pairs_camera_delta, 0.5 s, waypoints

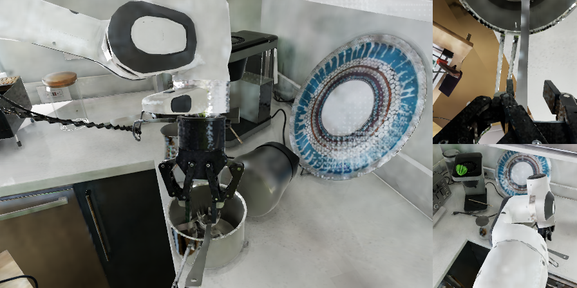R -25 118 480, -1 98 18, 99 3 -10, 40. Camera 550, -2 -85 -53

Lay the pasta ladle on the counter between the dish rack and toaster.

position x=+1 y=+68 z=+11 rotation rx=+0.0 ry=+0.7 rz=+0.7 grip=-1
